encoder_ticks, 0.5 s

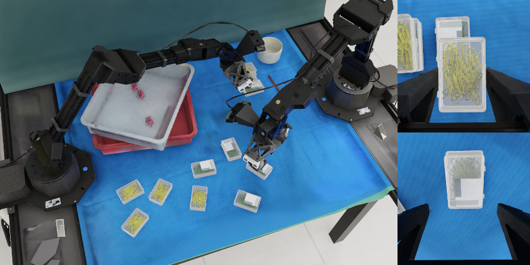R joints 22 16 13 0 61 81, -154 -96 70, 0 -1 -100, 53 -85 0, 66. L joints 14 42 -26 -12 42 21, 131 -162 79, 0 -55 -84, -100 1 0, 41. Camera -646 269 1039, 54 -19 -82, -32 -95 1
2303,2231,2198,2051,2743,2964,66,2209,2522,1752,1915,2526,2284,41

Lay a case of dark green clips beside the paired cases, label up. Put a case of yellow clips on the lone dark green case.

2304,2229,2198,2051,2743,2964,67,2209,2679,1496,1950,2687,2230,31
